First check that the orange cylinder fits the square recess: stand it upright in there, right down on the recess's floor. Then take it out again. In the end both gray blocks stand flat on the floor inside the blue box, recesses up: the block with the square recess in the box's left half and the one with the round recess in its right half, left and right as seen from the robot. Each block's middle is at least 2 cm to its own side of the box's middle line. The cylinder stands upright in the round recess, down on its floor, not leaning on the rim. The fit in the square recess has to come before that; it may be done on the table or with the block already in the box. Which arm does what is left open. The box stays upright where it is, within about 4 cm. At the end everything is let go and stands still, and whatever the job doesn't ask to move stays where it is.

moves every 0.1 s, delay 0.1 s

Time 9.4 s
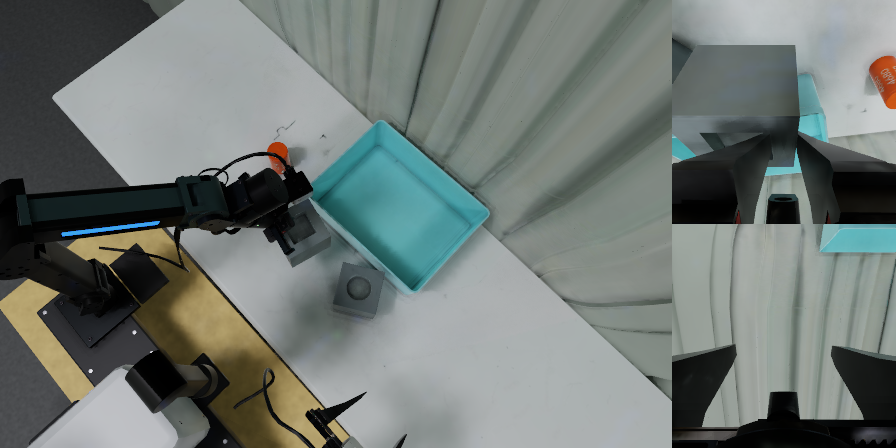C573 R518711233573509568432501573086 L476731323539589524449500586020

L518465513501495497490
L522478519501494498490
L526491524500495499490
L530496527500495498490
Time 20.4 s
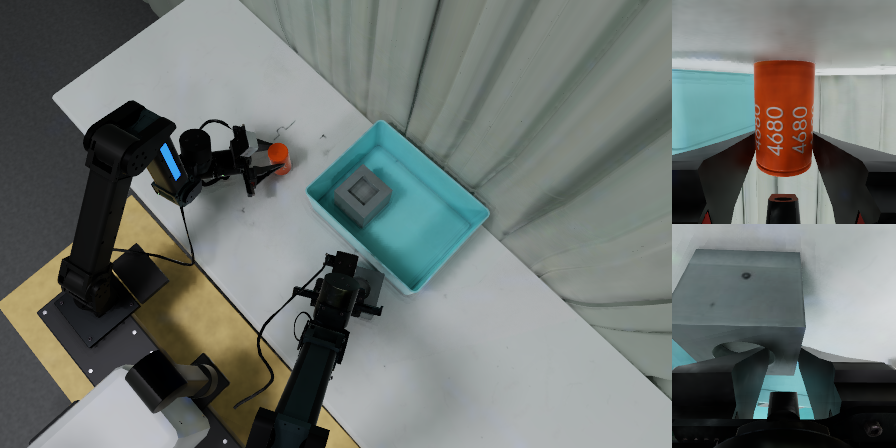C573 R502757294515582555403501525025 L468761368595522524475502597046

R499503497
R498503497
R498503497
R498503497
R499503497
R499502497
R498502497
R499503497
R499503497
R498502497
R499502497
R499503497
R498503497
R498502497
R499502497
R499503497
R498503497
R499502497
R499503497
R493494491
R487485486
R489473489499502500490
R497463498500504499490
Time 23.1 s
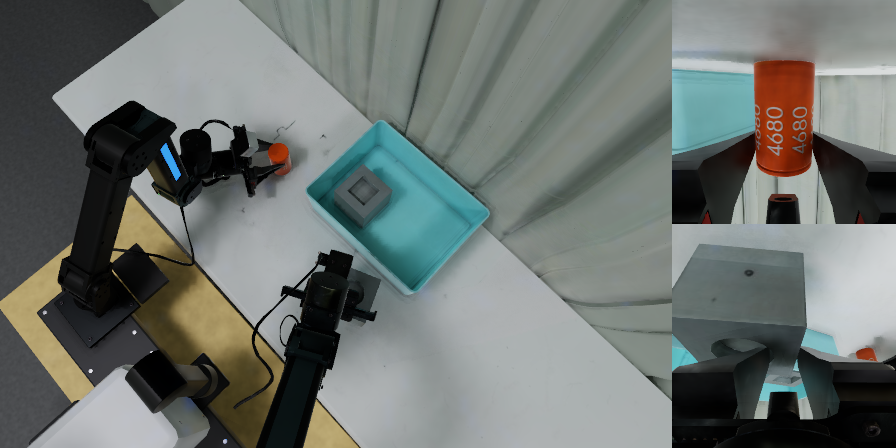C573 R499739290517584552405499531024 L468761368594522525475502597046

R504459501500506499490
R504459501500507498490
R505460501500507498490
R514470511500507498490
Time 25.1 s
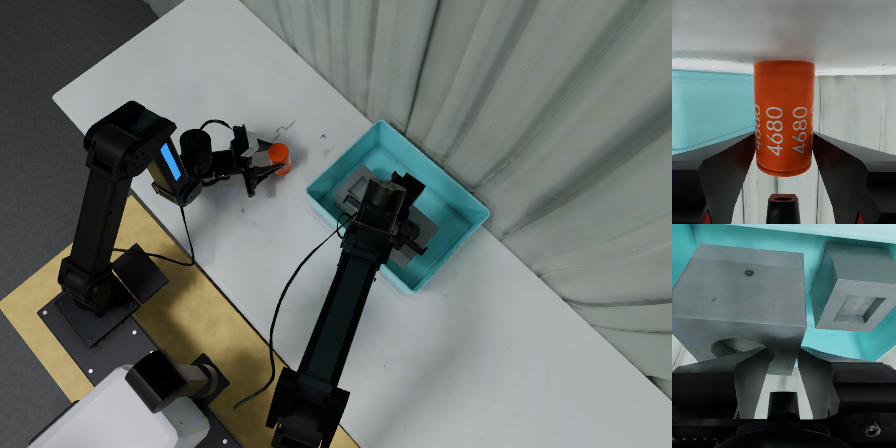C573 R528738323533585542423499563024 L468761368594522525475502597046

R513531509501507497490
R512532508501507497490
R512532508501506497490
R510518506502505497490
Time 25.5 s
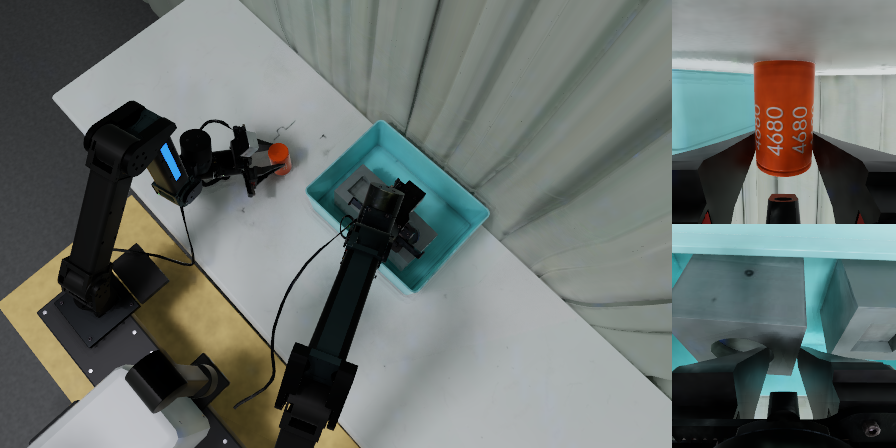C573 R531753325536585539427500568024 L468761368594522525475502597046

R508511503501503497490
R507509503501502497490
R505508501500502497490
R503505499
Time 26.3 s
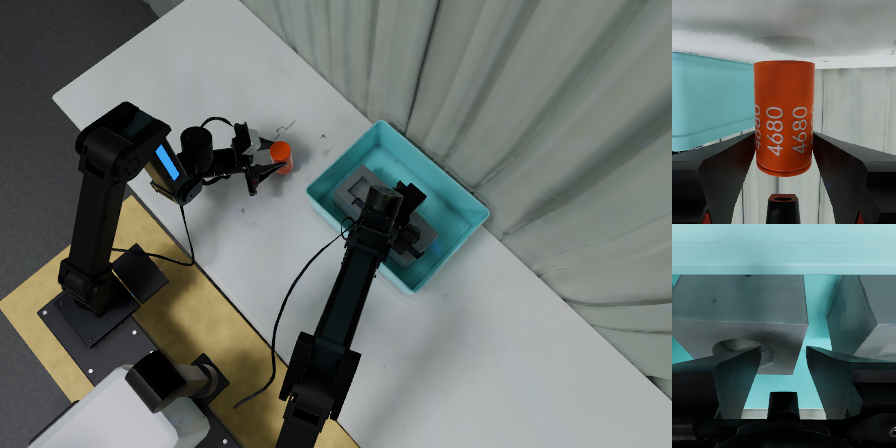C573 R533756327539583540428500570042 L471753366595522524475501597046

R501503498 L515473493
R501503498 L520467491
R500502498 L513477494
R501486496 L517471492
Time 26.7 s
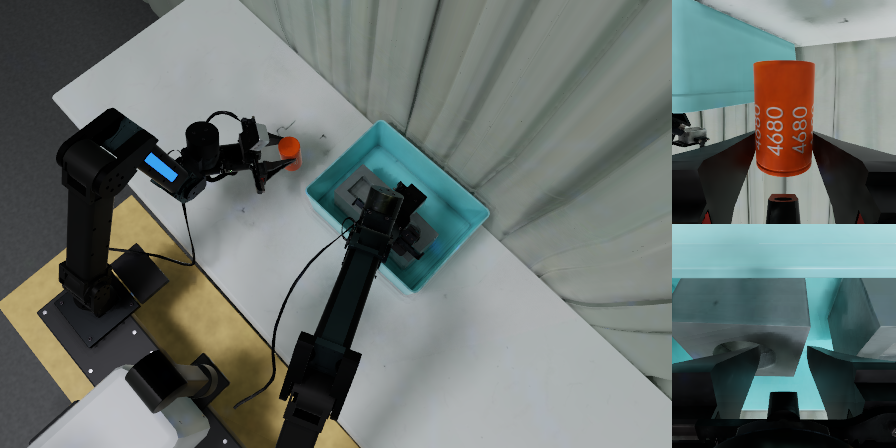C573 R533757327539583540428500570042 L477743363595522524475501597046

R502470494 L524460489
R505468482500501499500 L530457486
R508475472 L528468488
R509485465500500498500 L526477489
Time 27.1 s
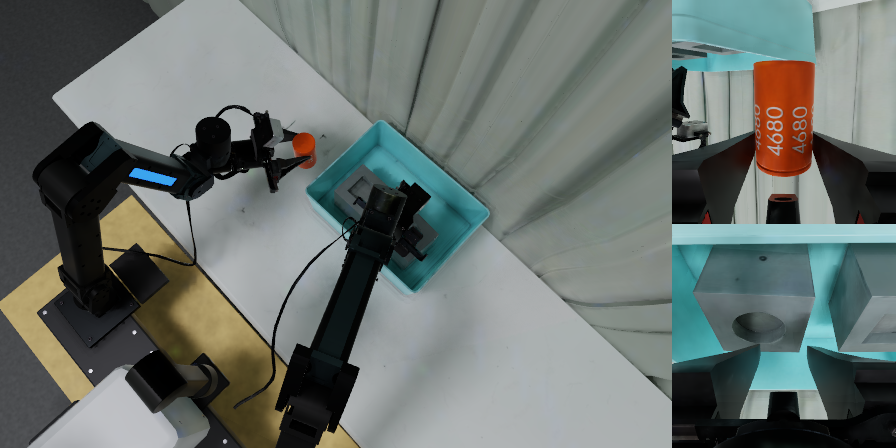C573 R534747321539583540429500571042 L487731358594523524475501597046

R506492478 L517484493
R505489481 L520493492
R505488474501500498500 L527501489
R509486466 L535501484
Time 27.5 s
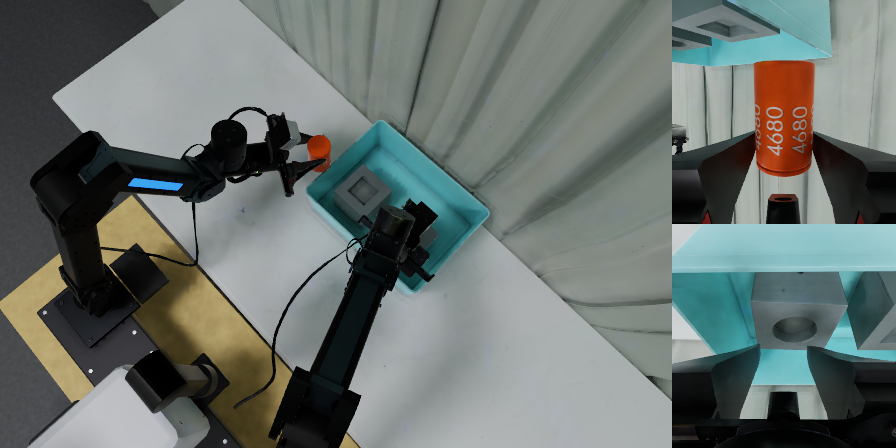C573 R535744310540583539429500570042 L495729354594524524475502597046

R508489479 L523498490
R506490479502499498500 L522501493
R505490472 L527504492
R509486467 L534506485
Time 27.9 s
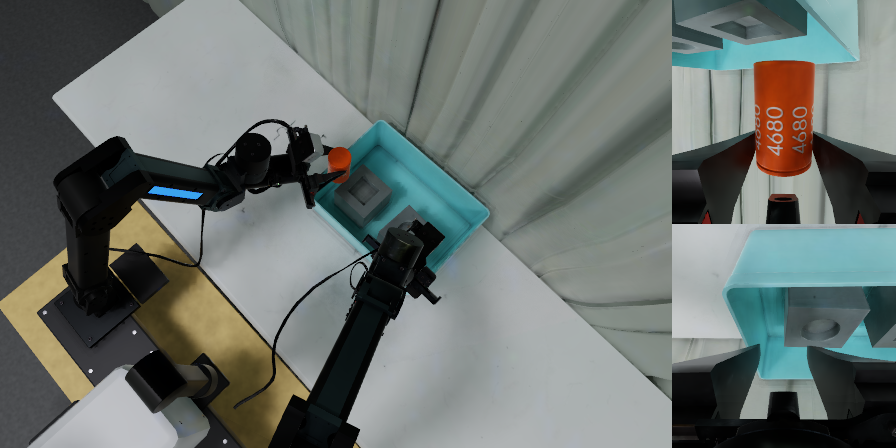C573 R538739298541582541429500571042 L507733348594525524475502597046

R508489479 L523501490
R505491479501500498500 L515502496
R504490472 L514505499501499497490
R508486465501500498500 L516509495
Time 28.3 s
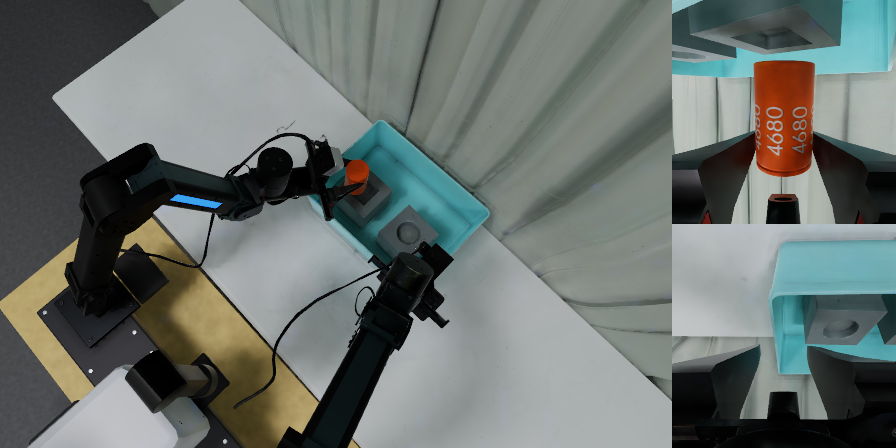C573 R540737289541581542430500571042 L512736346594525524474501597046

R510485465501500497500 L511503496
R508486466 L506495500502499497490
R506487468501499498500 L503491503502499497490
R504491479 L503492502
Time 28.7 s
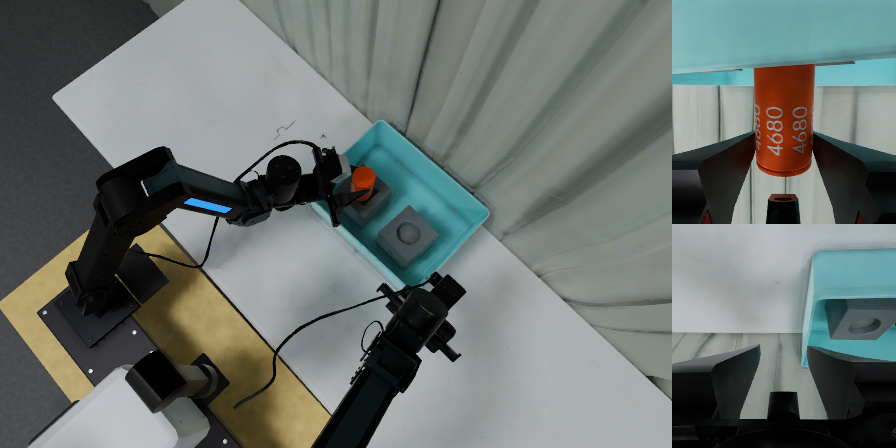C573 R544731276544579542431500572042 L514739344594525525474502597046

R503494483 L503493501
R502494484 L503493501
R503493483 L503494501
R502494486 L502494501
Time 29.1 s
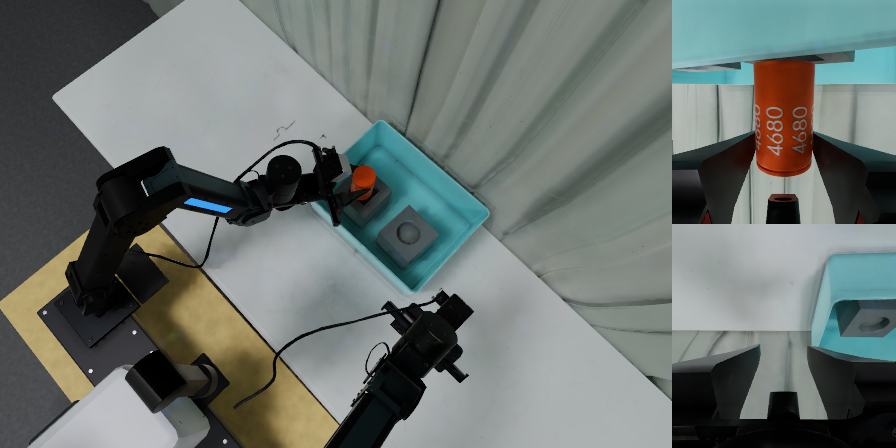C573 R545728269544578543430500572042 L515738344594524525474501597046

R501496488500499499500 L502495500
R501497490 L502496500
R501497492 L501496500
R501496493 L501496500
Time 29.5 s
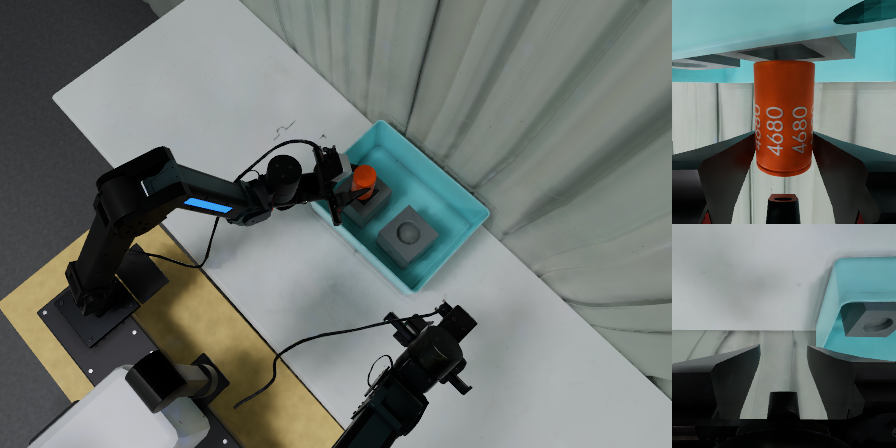C573 R546728266544578544430500571042 L515738344594524525474501597046

R501496492 L501496500
R501497492 L501496500
R500498495 L501496500
R499499497 L501497500
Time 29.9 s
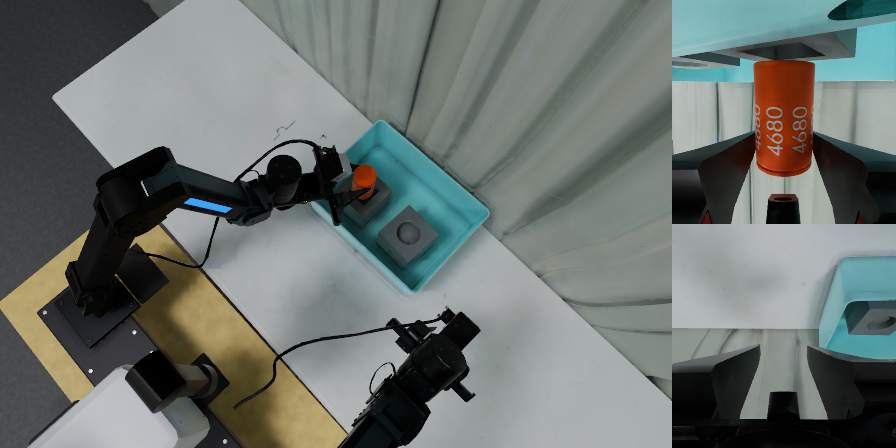C573 R546727263545578544430500571042 L515737344594524525474501597046

R499499499 L501498500
hold
hold
hold
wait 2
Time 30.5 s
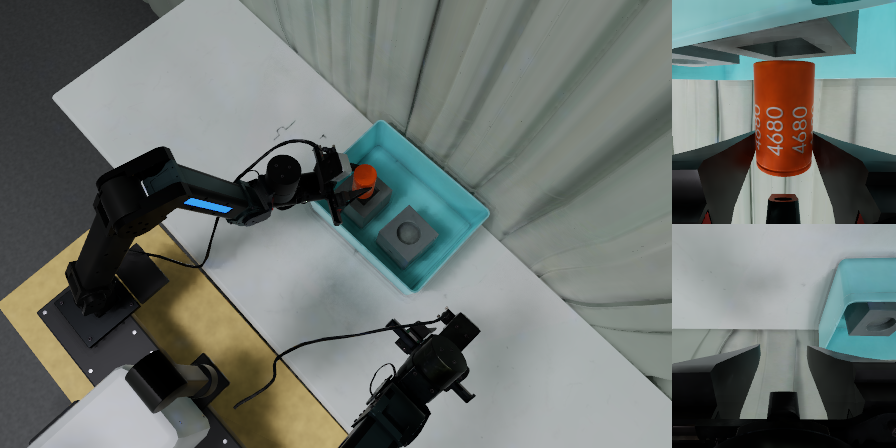C573 R546727263544578544430500571042 L515737344594523525474501597046

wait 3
L499503501
L499506501
L499506501
L498507501
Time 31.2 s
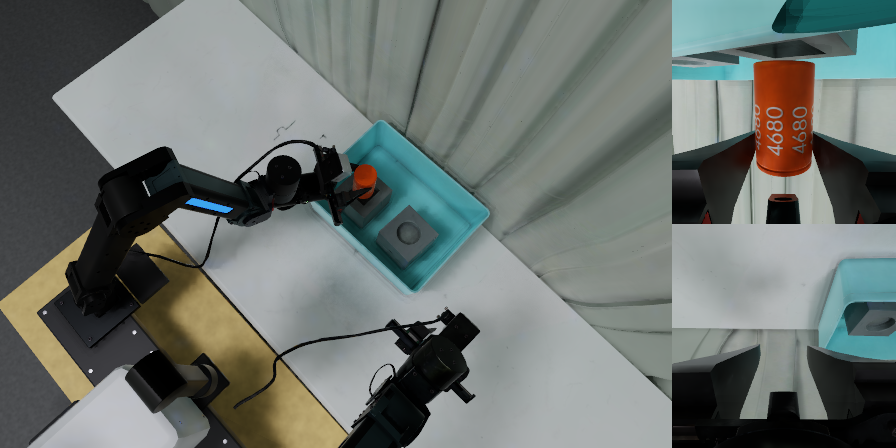C573 R546726263545578544430500571042 L515738344594523525474501597046

L499507501
L499509501
L499509501
L499508501
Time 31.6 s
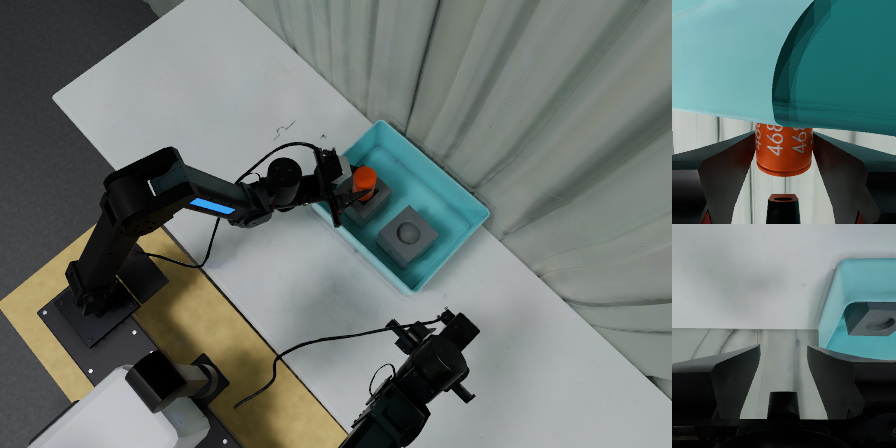C573 R546726263545578544430500571042 L515741344594523525474501597046

L499508501
L499505501
L499502501
hold
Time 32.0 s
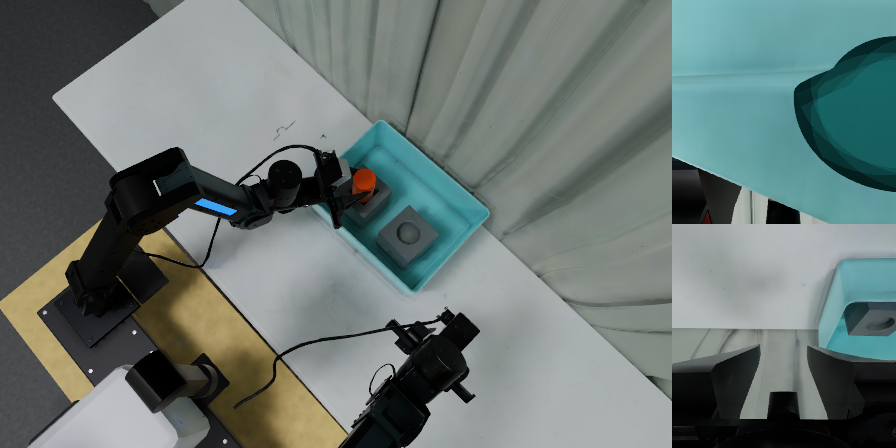C573 R546726263545578544430500571042 L515742344594523525474501597046

L499501501
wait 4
L500503500
L500506500
L500504500501500500514
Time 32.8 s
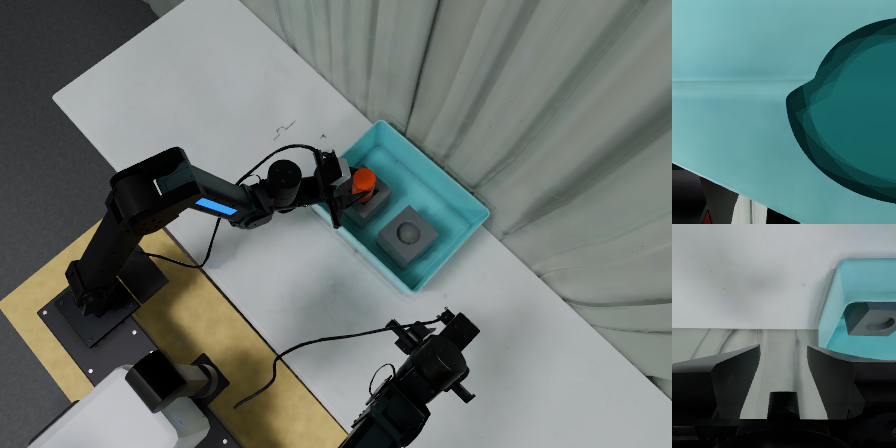C573 R546726263545578544430500571042 L515743345594523525474501597046

L500502501501500500511
L499502500500500501508
hold
L500502500
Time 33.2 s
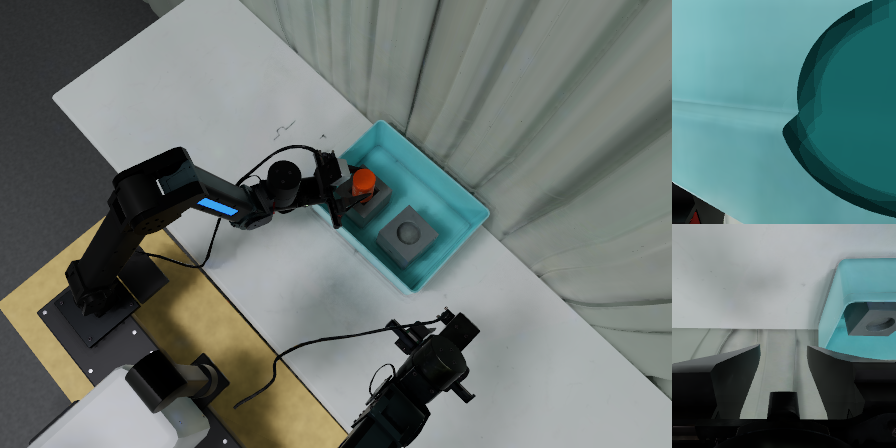C573 R546726263545578544430500571042 L515743345594522525474501597055

hold
hold
hold
L499502500
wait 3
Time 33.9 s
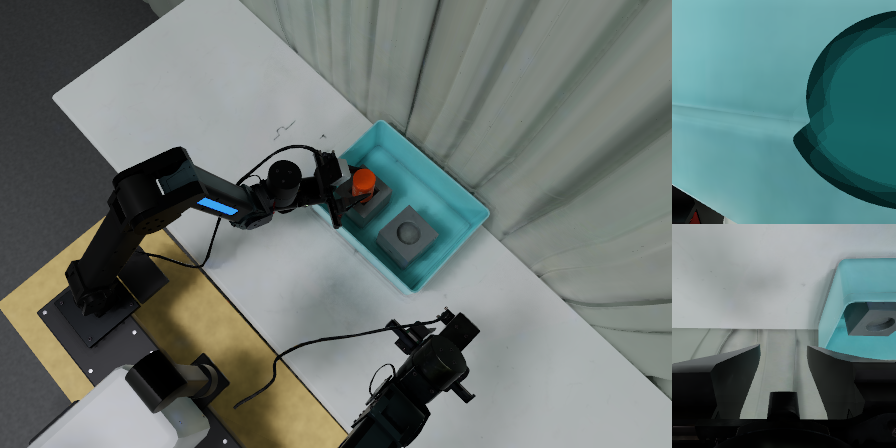C573 R546726263545578544430500571042 L515744345594523525474501597055

hold
L500500500501500500462
L500500499501500500462
L500500500500500500472
L500500500500500500472
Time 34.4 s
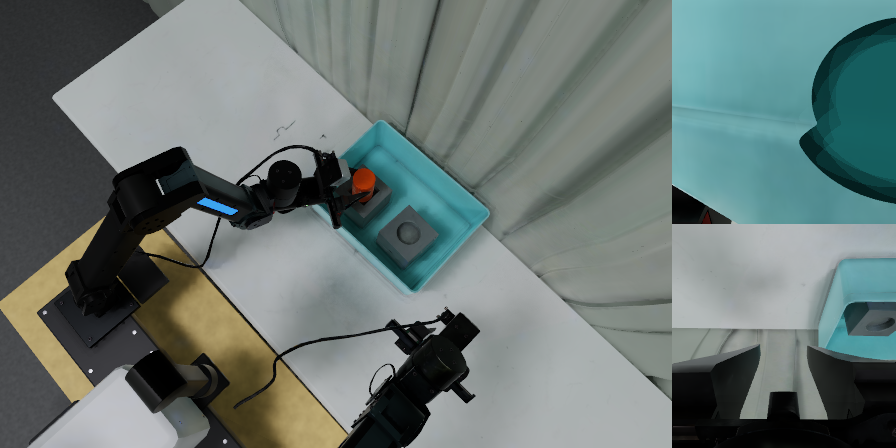C573 R546726263545578544430500571042 L515744345594523525475501597046

L500500500500500500472
L501492500
L501484500
L502477500
L502476500
L511480490
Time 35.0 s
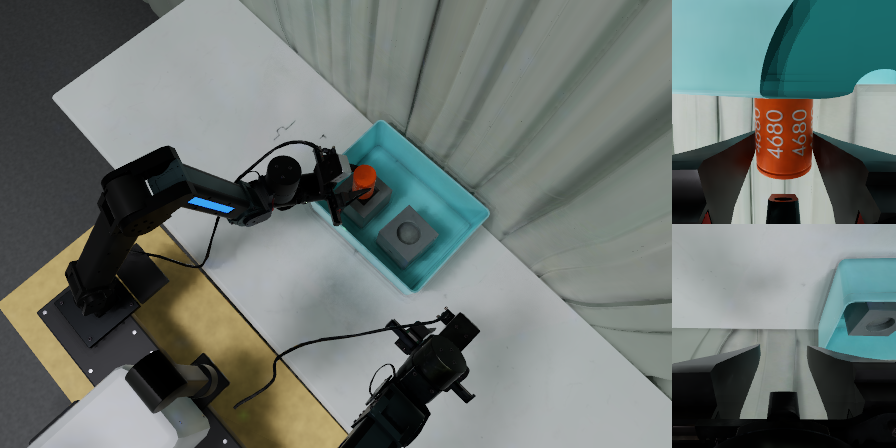C573 R546726263545578544430500571042 L515737345594523525475501597046

L520482481
L517488482
L518494482
L522498481
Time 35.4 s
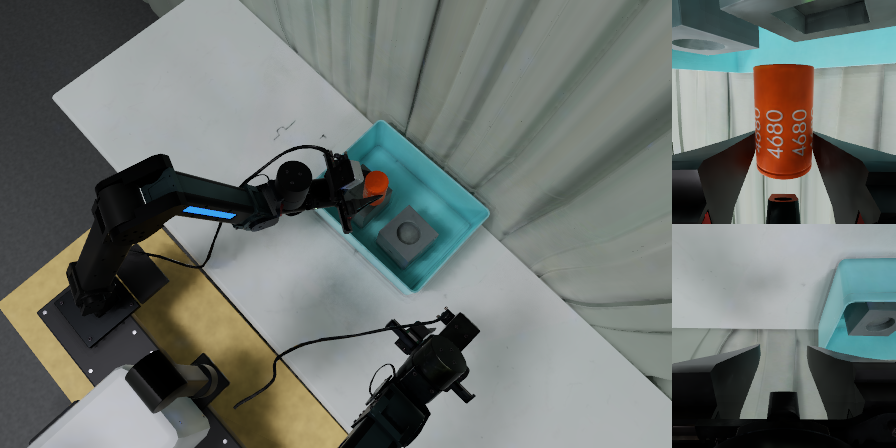C573 R546726263545578544430500571042 L521733339594523524475500597046

L527499473
L525502473
L521502479
L518502484
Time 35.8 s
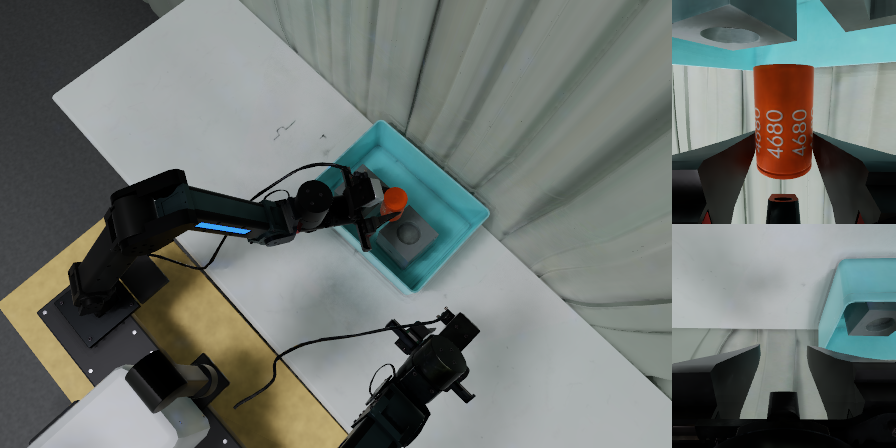C573 R546726263545578544430500571042 L531733328594523523476499597046

L515501486
L512501490
L509503493
L507505495
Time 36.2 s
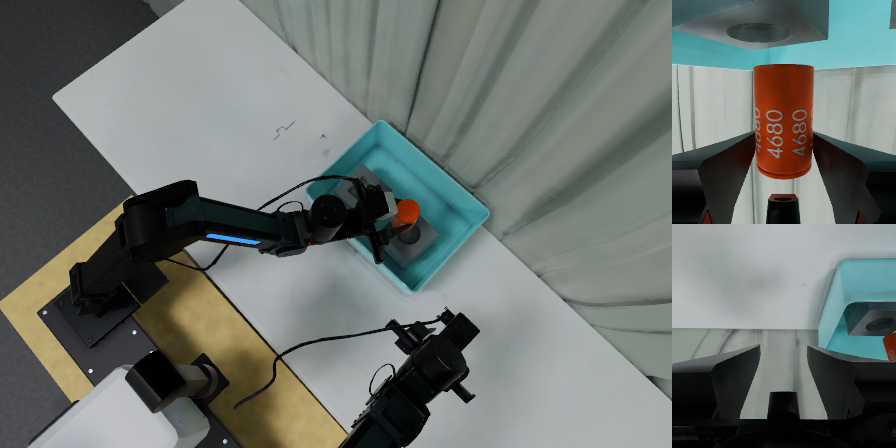C573 R546726263545578544430500571042 L536734324594523524476499597046

L506505495
L506504495
L506502495
L506502495
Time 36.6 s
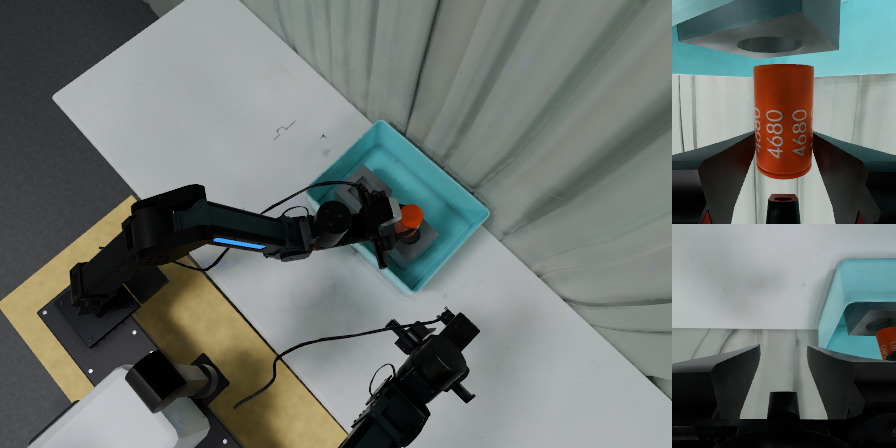C573 R546726263545578544430500571042 L537737322594524524475499597046

L506502495
L504500497
L502498499
L502497500
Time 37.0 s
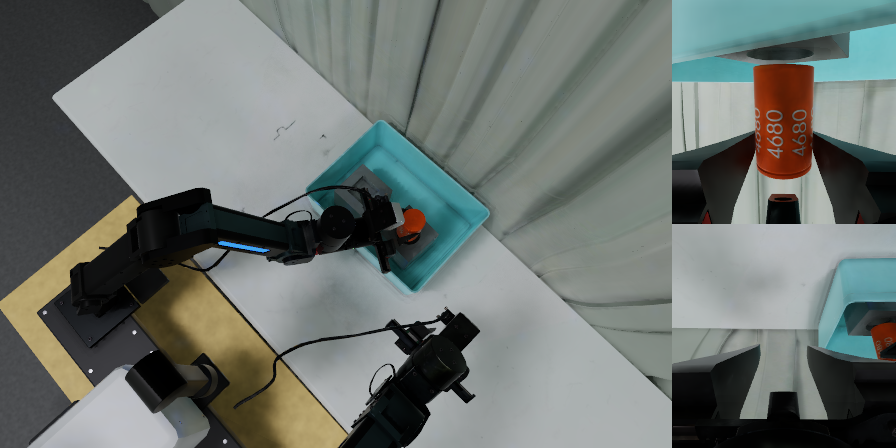C573 R546726263545578544430500571042 L538738321594525524476499597046

L502497500
L502497500
L502497500
L502497500
L501498500
hold
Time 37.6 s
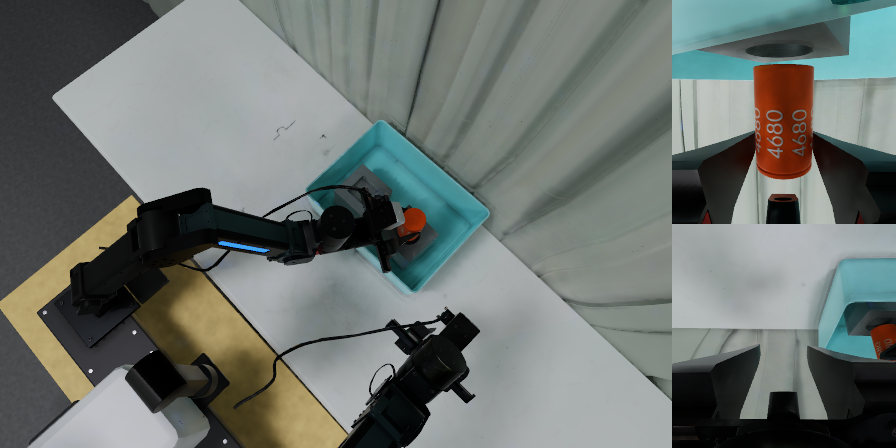C573 R546726263545578544430500571042 L538737321594524524475499597046

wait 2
L500501499
L500504498
L500504498
L500502498
L500503500
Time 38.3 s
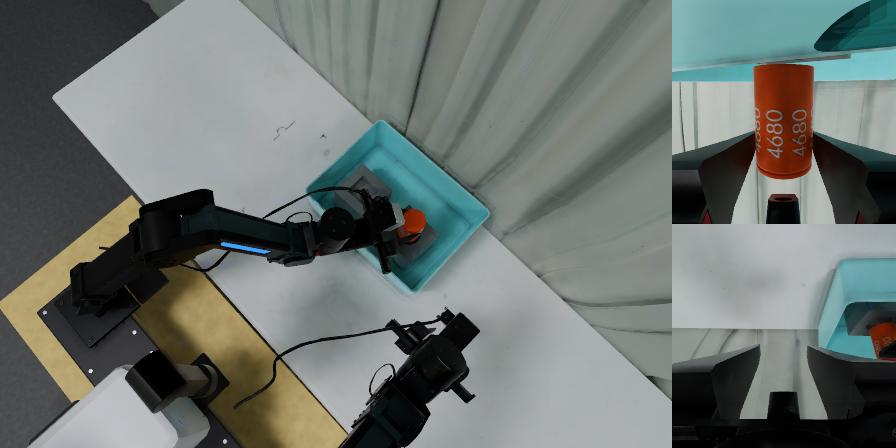C573 R546726263545578544430500571042 L538738321594523525475500597046

L499505500
L499506500
L500506500
L500506500
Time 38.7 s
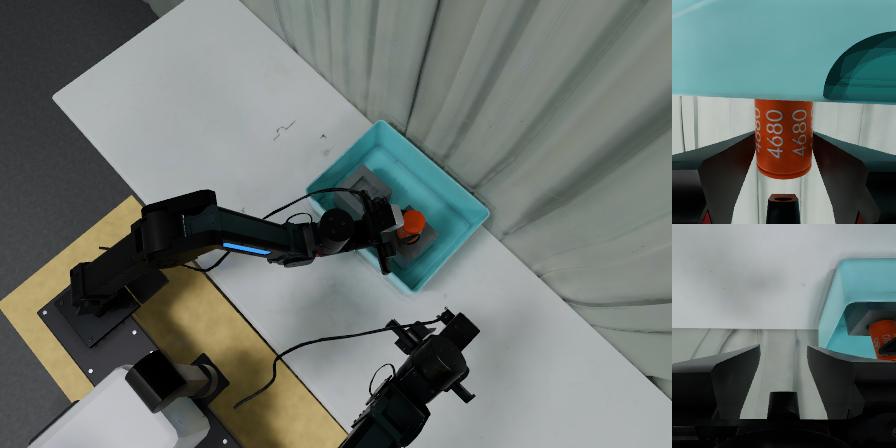C573 R546726263545578544430500571042 L538740321594523525475500597046

L500507500
L500507500
L500508500
L500504500
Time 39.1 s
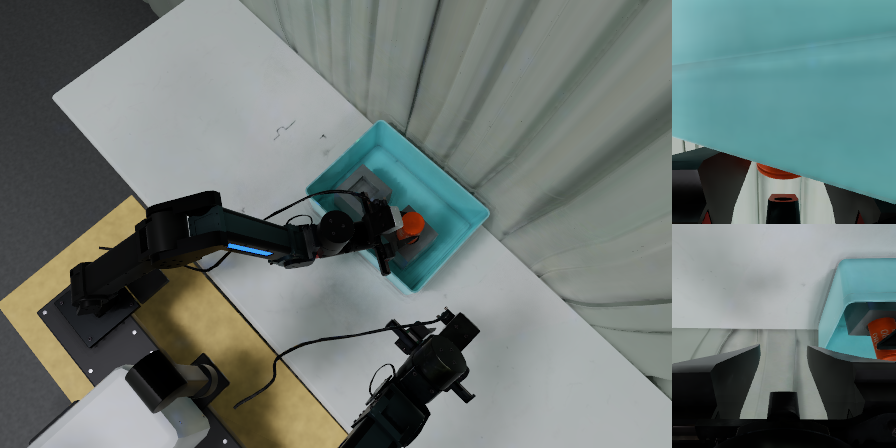C573 R546726263545578544430500571042 L538742321594523525475500597046

hold
hold
hold
L500501500
L500503500
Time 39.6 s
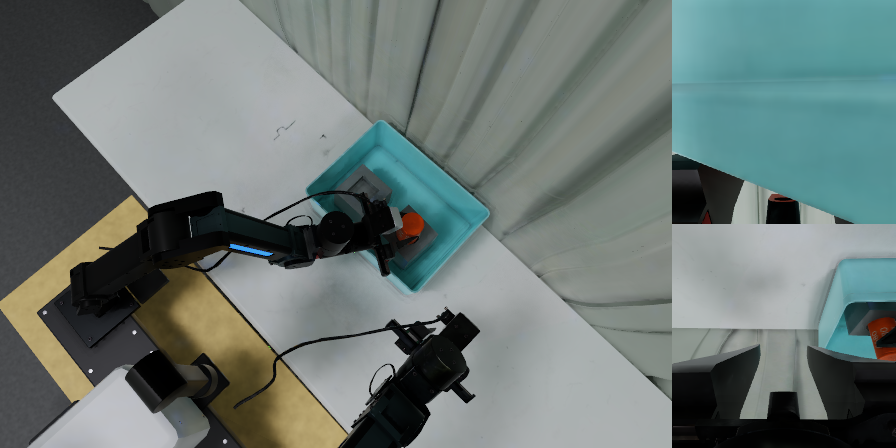C573 R546726263545578544430500571042 L538743321594523525475500597046

L500503500500500500523
L500501500500500500523
L500500500500500500518
hold
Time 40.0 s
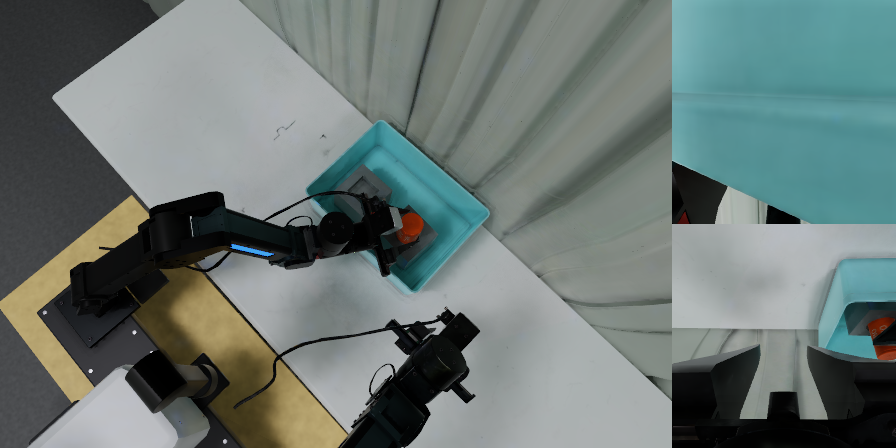C573 R546726263545578544430500571042 L538743321594522525475500597067

hold
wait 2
L491486498500500501505
L483470496
L469460492500500499505
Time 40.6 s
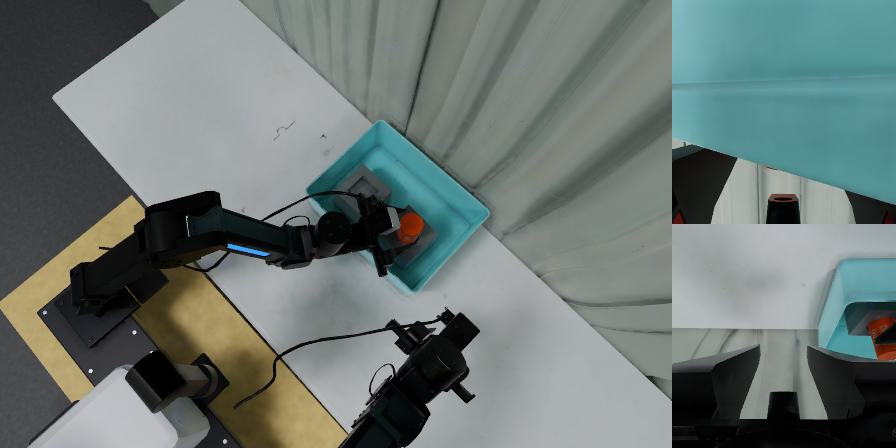C573 R546726263545578544430500571042 L535739320594524525475500597071

L458462488
L463477489
L476484493
L484490495
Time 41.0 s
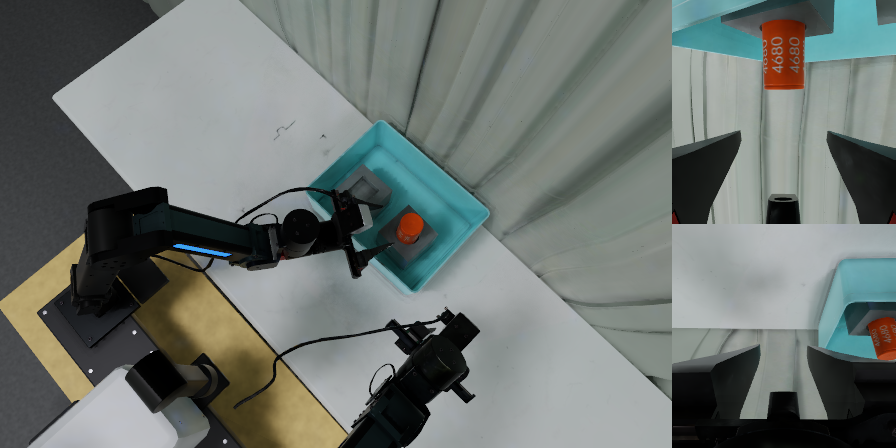C573 R546726263545578544430500571042 L522728316594523524475500597074

L488492496
L490492496
L491494497
L493495498
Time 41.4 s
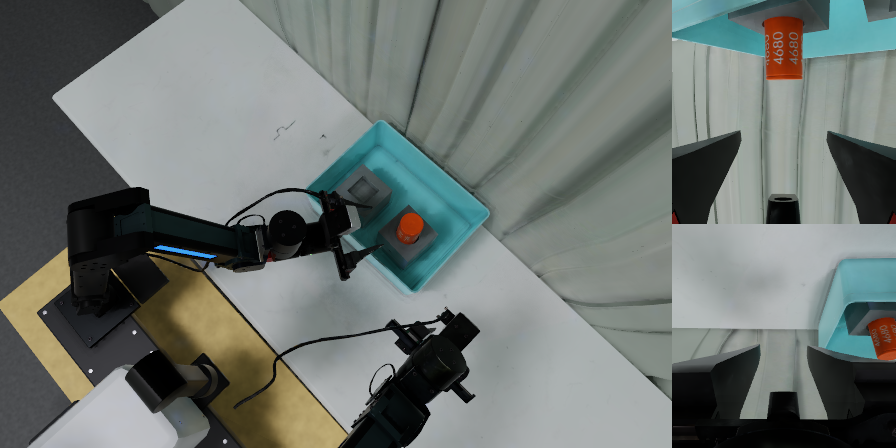C573 R546726263545578544430500571042 L518725315594523525475500597074

L493496498
L493496498
L493495498
L495496498
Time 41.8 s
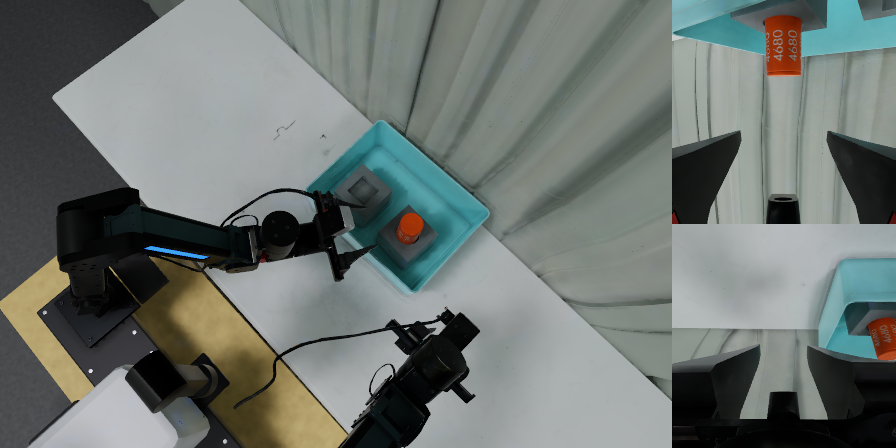C573 R546726263545578544430500571042 L515724315594523525475500597074

L498498498
hold
hold
hold
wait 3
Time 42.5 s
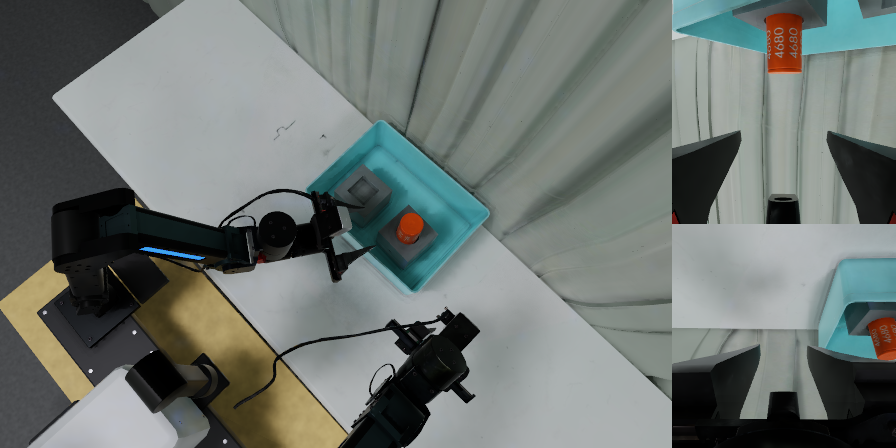C573 R546726263545578544430500571042 L515723314594523525475500597074

hold
hold
hold
hold
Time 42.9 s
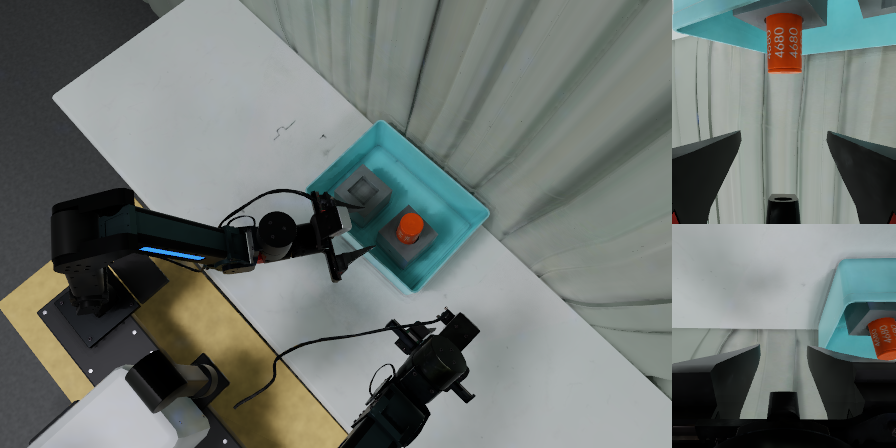C573 R546726263545578544430500571042 L515723314594523525475500597074

hold
hold
hold
hold
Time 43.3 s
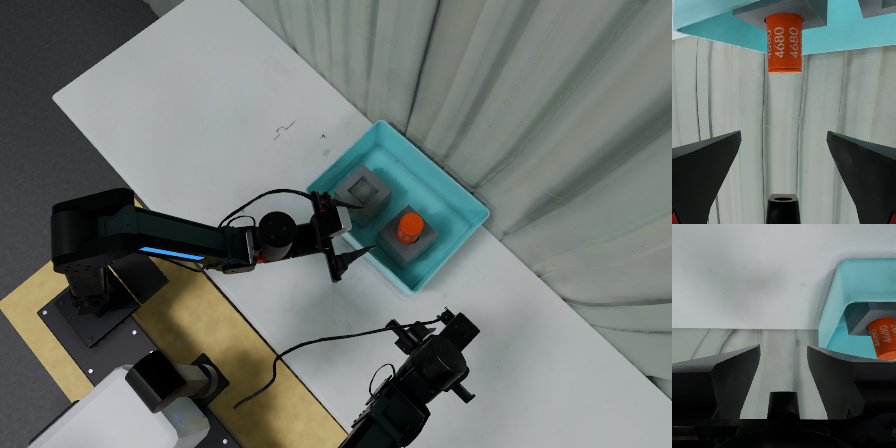C573 R546726263545578544430500571042 L515723314594523525475500597074

hold
hold
hold
hold
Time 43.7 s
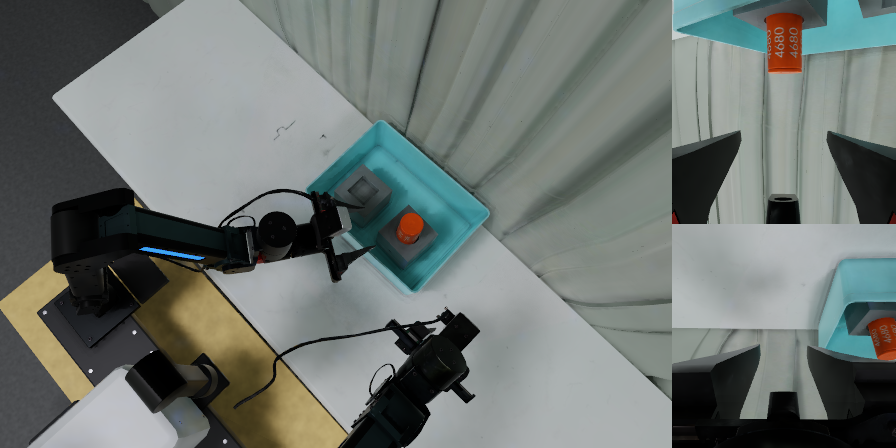C573 R546726263545578544430500571042 L515723314594523525475500597074

done
